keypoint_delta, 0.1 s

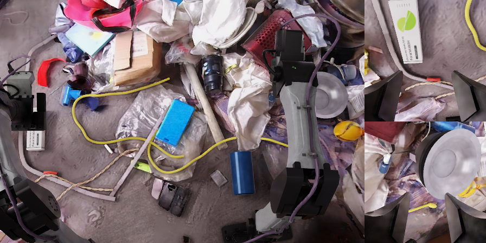R 318 863 358, 46 82 35, 89 -45 -11, 53. L -426 914 271, 0 96 28, 100 0 0, 73. Camera 1040, 0 96 30, 100 0 0

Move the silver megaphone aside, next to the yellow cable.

R500511498505504482497507489 L501499499506500499497501501
